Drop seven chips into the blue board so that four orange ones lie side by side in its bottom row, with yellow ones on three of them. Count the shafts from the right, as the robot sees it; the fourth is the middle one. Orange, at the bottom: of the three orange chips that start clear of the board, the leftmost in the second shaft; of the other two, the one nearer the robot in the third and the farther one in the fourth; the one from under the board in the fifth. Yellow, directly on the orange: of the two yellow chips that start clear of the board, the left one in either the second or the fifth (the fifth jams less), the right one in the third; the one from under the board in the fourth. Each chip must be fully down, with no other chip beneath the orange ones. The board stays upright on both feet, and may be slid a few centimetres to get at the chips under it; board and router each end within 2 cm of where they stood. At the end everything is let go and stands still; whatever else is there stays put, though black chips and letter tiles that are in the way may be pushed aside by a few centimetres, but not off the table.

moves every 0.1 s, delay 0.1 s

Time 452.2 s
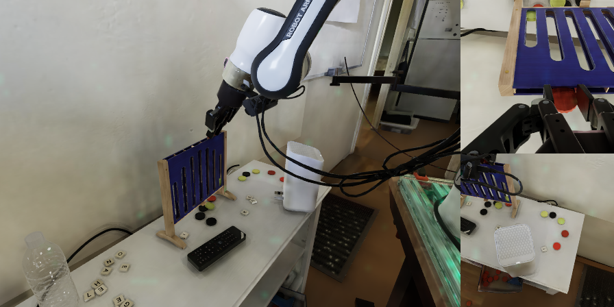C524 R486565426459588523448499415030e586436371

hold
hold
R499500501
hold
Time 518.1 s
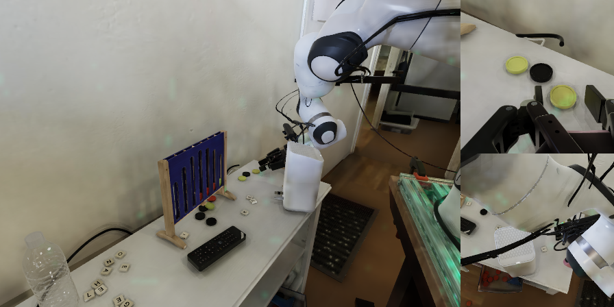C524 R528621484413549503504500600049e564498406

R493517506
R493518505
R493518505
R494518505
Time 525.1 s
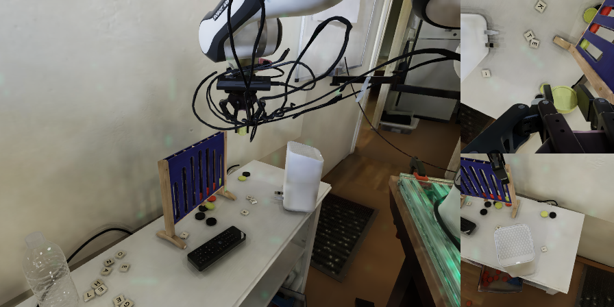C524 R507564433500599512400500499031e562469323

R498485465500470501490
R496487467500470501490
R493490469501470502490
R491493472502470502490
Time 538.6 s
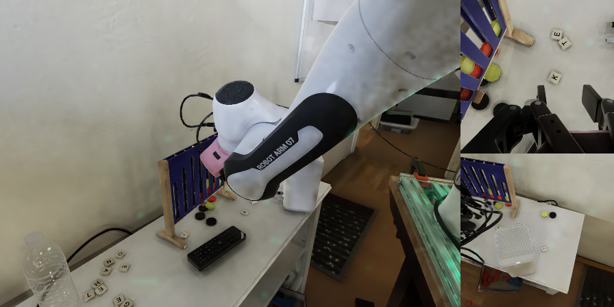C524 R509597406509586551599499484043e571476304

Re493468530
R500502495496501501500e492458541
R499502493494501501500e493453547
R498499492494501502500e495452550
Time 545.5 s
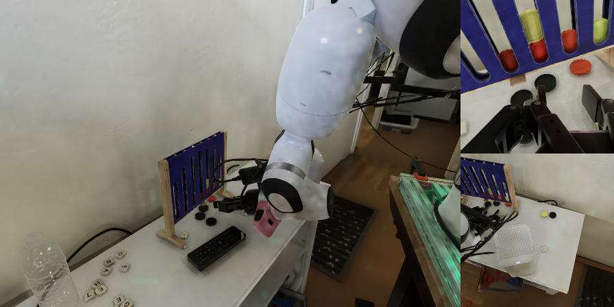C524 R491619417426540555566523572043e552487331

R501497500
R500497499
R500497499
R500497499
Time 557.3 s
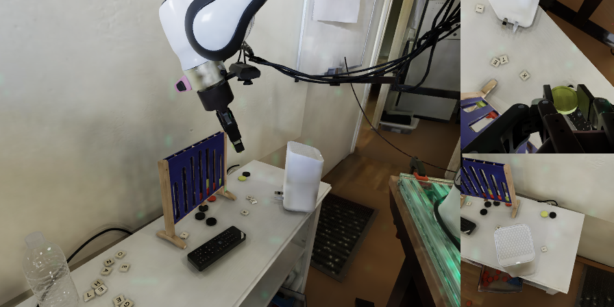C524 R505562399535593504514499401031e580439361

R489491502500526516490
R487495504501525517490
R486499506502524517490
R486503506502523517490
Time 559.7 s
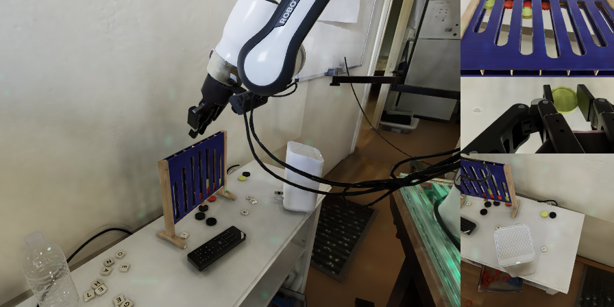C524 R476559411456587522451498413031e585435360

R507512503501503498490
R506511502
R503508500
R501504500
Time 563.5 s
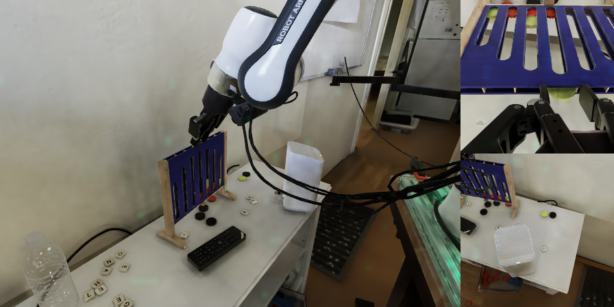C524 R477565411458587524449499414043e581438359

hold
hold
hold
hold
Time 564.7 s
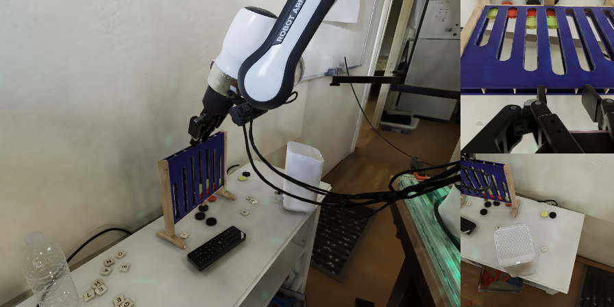C524 R478566410460589521453500412043e583437361

R518486485492482485500
R522484481492480482500
R524484479492479482500
R526488479493478481500
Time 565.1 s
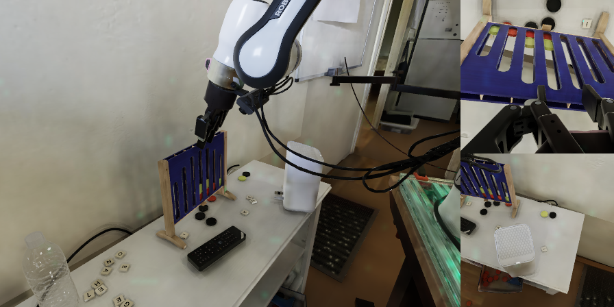C524 R483565407471595509468500405043e587434365

R527493481494478481500
R528498484496478481500
R528502487497478481500
R528506491499478480460
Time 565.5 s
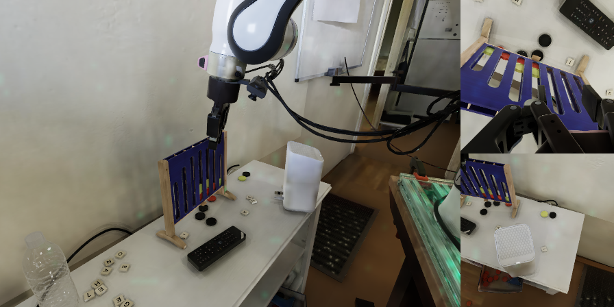C524 R491565401488599499489498401043e590433366

R527509494500478480460
R525512498502478480461
R523516501503477480470
R520520504504477480479
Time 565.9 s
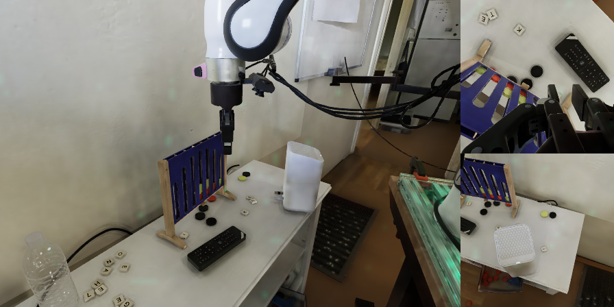C524 R500568398507600499511498401012e588434366

R518522506504477480488
R516523507506477480500
R514523509507477481500
R512522509508477481500
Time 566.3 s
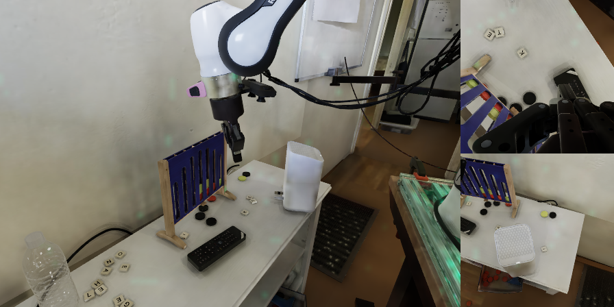C524 R507575398524597506533498406000e583437366

R511522510509477482500
R509522512511477483500
R508522514511477483500
R506521516512477484500
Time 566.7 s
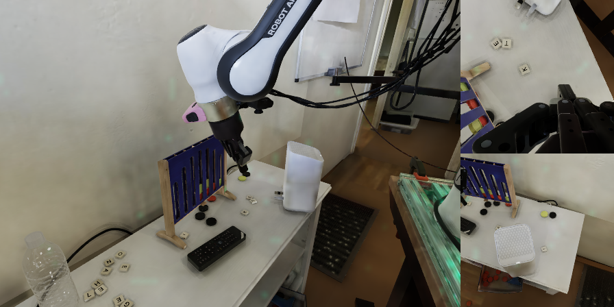C524 R511584399536591522556498417000e575443364

R504520518513477485500
R503520520514476486500
R502519521515476486500
R500519522516476487500
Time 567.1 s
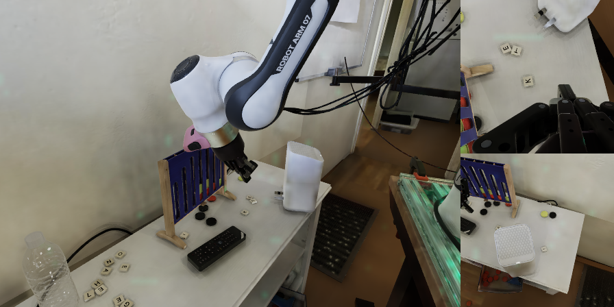C524 R514590402539584538572498431000e570448361

R497518522516476489500
R494518523517475491500
R492518523517475493500e481524473
R489518523517475495500
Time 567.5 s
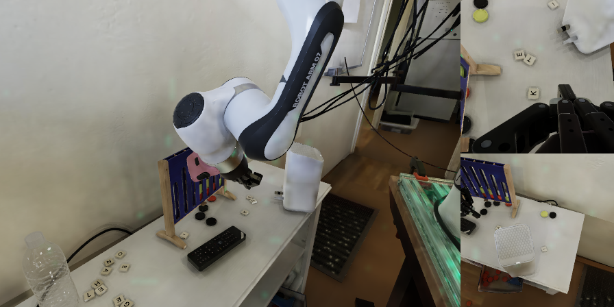C524 R514597406535574557587496451000e564454356

R489518522517475496500
R489517522516475497500
R489516521516475498500
R487515521515475500500
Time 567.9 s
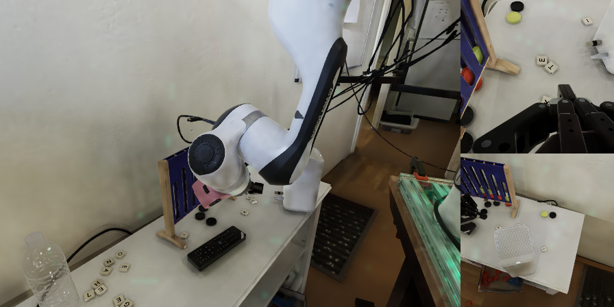C524 R512605411520562576597496478000e559462349

R486514521515474501500
R484513520514474502500
R483513519514474503500
R481512519513473504500
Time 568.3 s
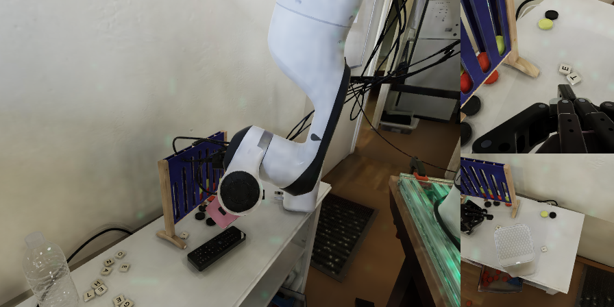C524 R509610416501554584600497500000e556468343

R480511518512473504500
R478510518510472505500
R477509517509472505500
R475508516508472505500
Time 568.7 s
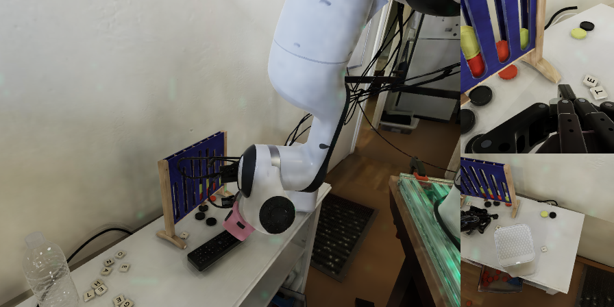C524 R505615421477546586596497527000e554476338

R474508515507472506500
R476504510505479505500
R475502509505480506500
R473499507504481506500
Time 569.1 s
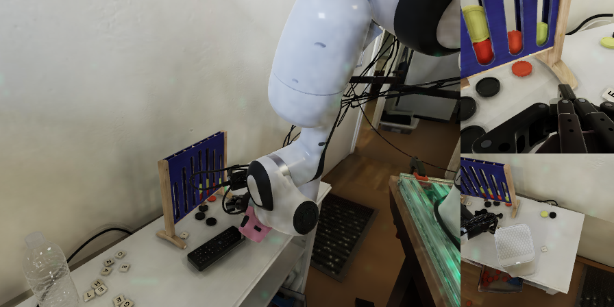C524 R503619425458542581588497547000e552483335

R472498506503481506500
R476497505503485505500
R477497504502484505500
R478497503502482505500
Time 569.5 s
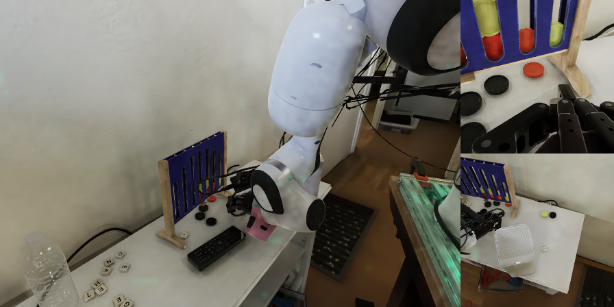C524 R499621426445539573579497561000e551488335

R478498504501481505500
R482497504501485505500
R484497503500486505500
R484496502500486504500
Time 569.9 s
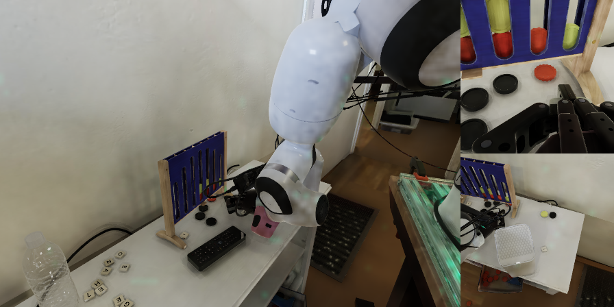C524 R496622427436538567571497570000e550491335

R486495501499489504500
R488494501499493504500
R490493500499495504500
R490493499499496503500
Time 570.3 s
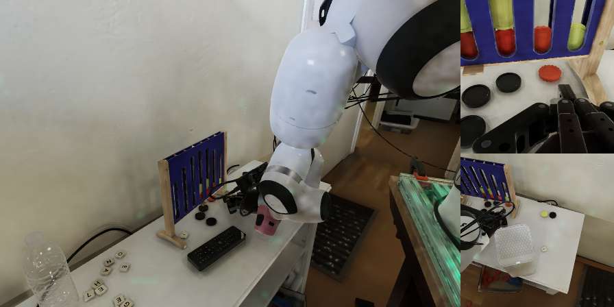C524 R495622428432537563567497575000e550493335

R490493499499496503500
R490493499499496503500
R492493499499497503500
R495495499
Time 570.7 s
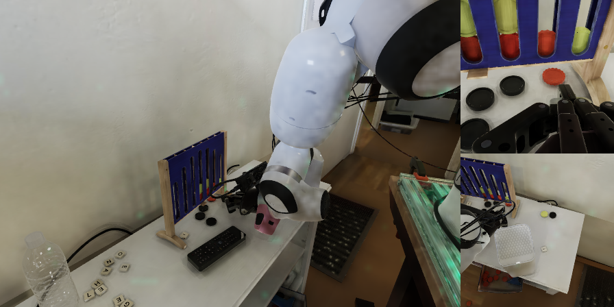C524 R493621428429536560564499576000e550493335

R497497499
R499498499
hold
hold
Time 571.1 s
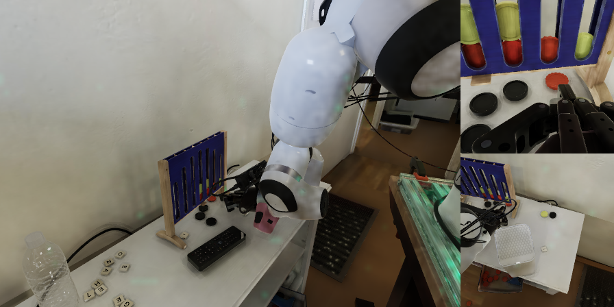C524 R492620428428536560564500577000e550493335

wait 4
R497502502
R493504505
R490505508
R488506510
R489508511
R490510512
R491511513e497515505
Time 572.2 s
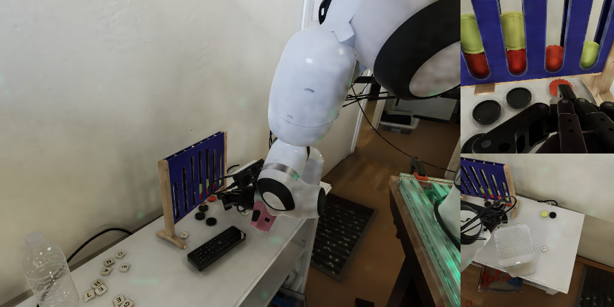C524 R489619429427535559563500578000e550493335

R491511512e497516504
R492511511
R492512509
R493511508
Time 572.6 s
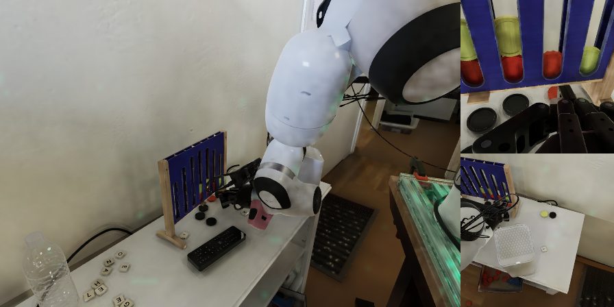C524 R488620431427535559563500577000e550494336

R493510508
R495510507
R496509506e499511501
R497509506e499510501
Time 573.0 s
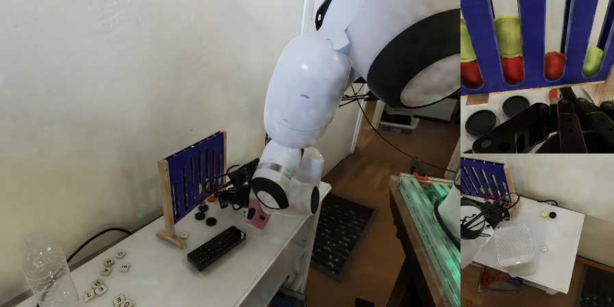C524 R487620431427535559563500578000e549495336

R497509505
R497509504
R497508503
R498507502
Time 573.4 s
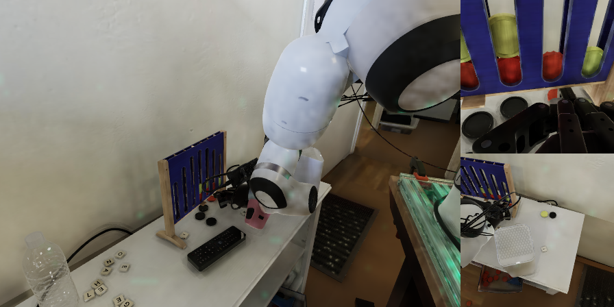C524 R486621432428536559564500577000e549497336

R500504502
R500502501
hold
hold
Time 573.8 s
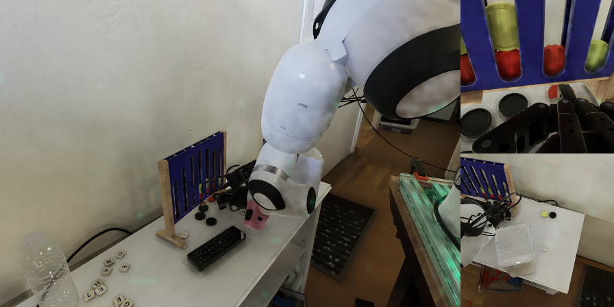C524 R486623433428536559563500577000e549498336

R501498501
R501498501
R501498500
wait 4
R499499502
R497499503
R496499505
R494499506
R494500505
R494501504e500506500
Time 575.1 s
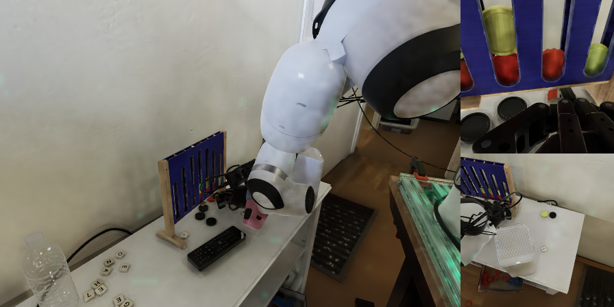C524 R485622434428536560564500577000e549498337

R496506503e500510499
R497511502
R498511501
R498510501
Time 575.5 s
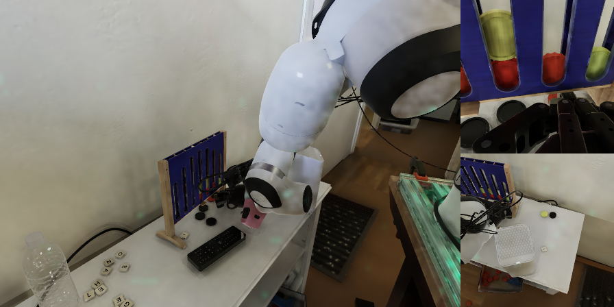C524 R484623434429536560564500577000e549499337

R504507496
R509505491
R514503486
R518502481
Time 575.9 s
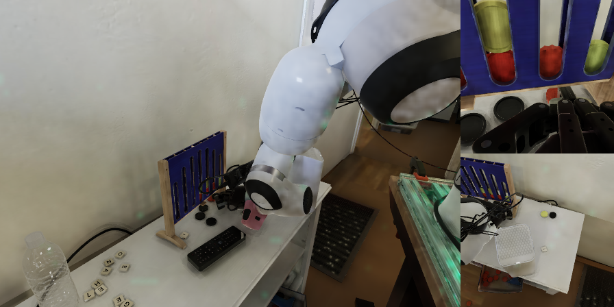C524 R486624434429536560565500576000e549500336

R516502482
R514501484
R504495493
R496489500e502498493
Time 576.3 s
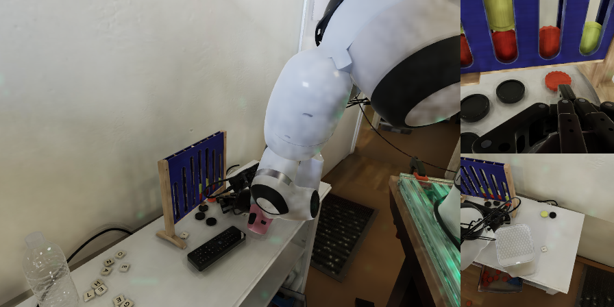C524 R489625431430538560565499576000e550500334

R491489505e501500497
R489490506
R488494505
R487498505
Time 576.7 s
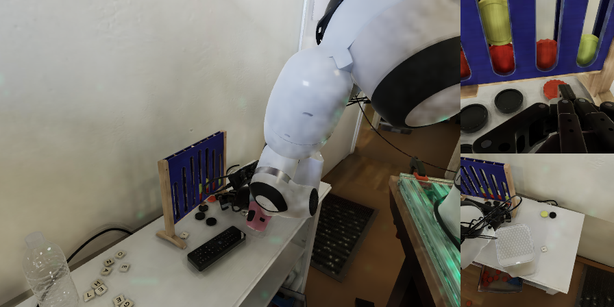C524 R487622433429536561565500576000e550500333

R489501504
R490503505
R493509504
R495513503
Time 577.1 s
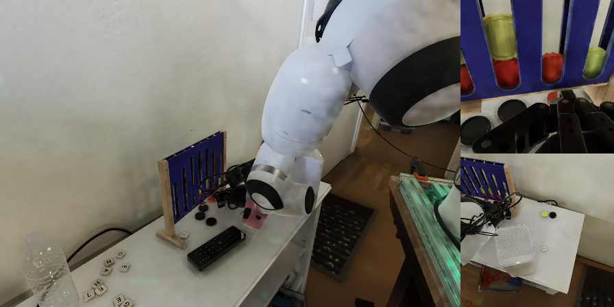C524 R485621434429535561565501576000e550500334

R497513502e499516500
R497512501e500514499
R502509496
R506505492
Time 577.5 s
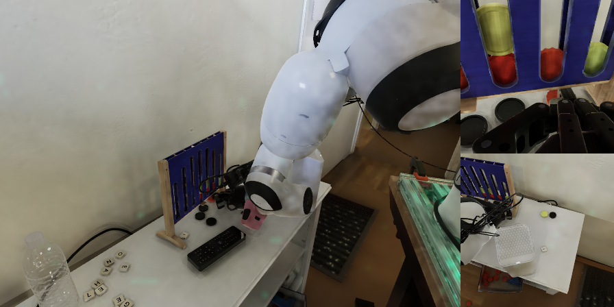C524 R485623434429536561565500576000e549501334

R510503488
R514503483
R517502481
R520502479
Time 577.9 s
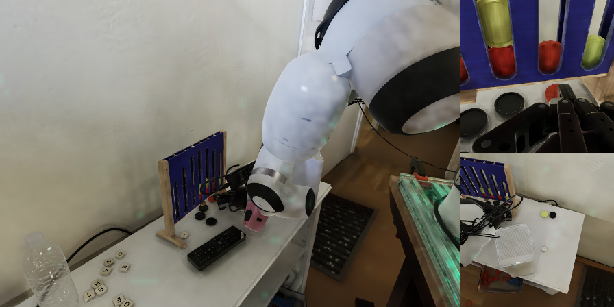C524 R487624433429536561565500576000e550502332

R522502478
R522501478
R514496483
R509493488
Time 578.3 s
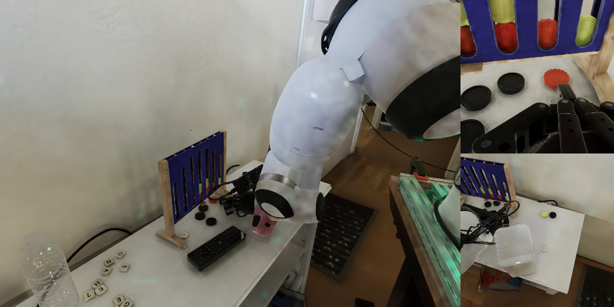C524 R493625428429537560565499576000e551501328

R504486491
R502480494
R504479491499503500540
R506481488497505498540
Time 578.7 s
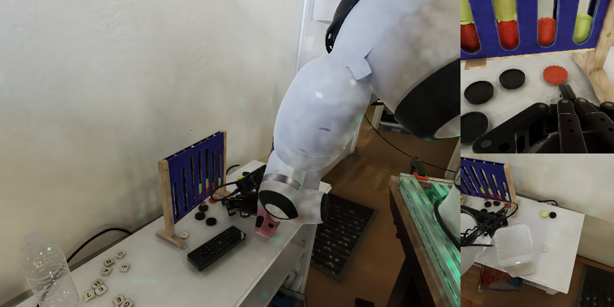C524 R494623427430538561566500575008e552499327

R506485488497505497539
R506486488497506496531
R507488489498506496522e505478494
R508489490498506495514e505480495
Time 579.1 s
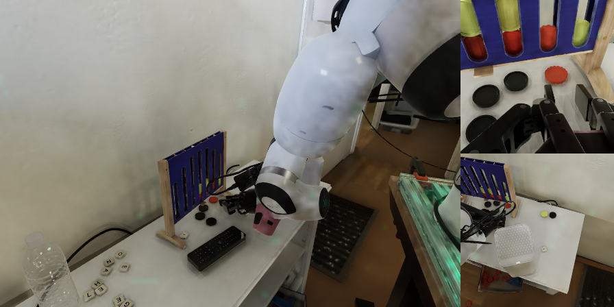C524 R495621425435543563570502571037e553494326

R508489490498505495505
R508489490498505495500
R508489490498506495500
R506490492499504496500
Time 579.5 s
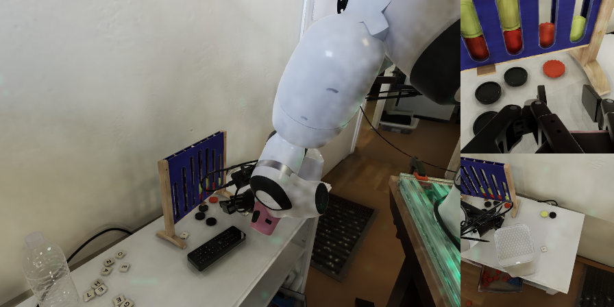C524 R497621422441548565575502567043e553491326

R504491494501502497500
R503492497
R504493498
R503493498
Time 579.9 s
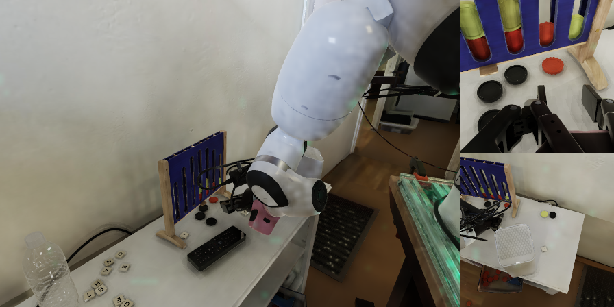C524 R497620421443550566576501565043e554488326

R503493498
R501494498
R501495498
R500496499
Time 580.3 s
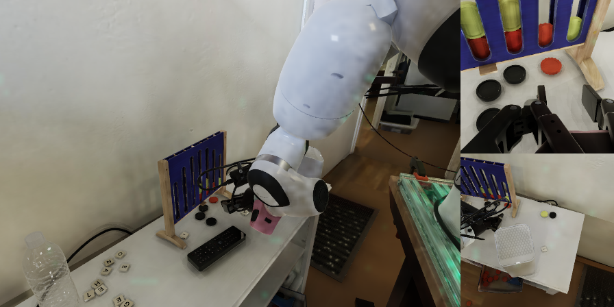C524 R498619421444549566576499565043e554488325

hold
hold
hold
hold
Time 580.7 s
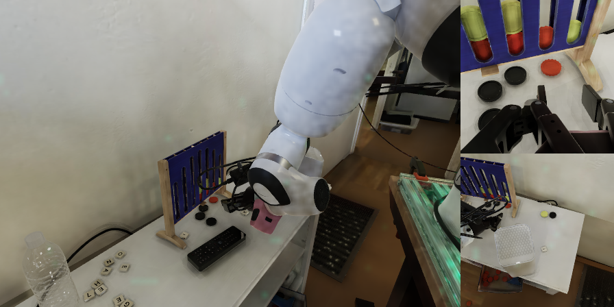C524 R498618421444549566576499565043e554487325

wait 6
R496503505502496503460
R493504509503492505460
R492507512505489506461
R493512513505487506470
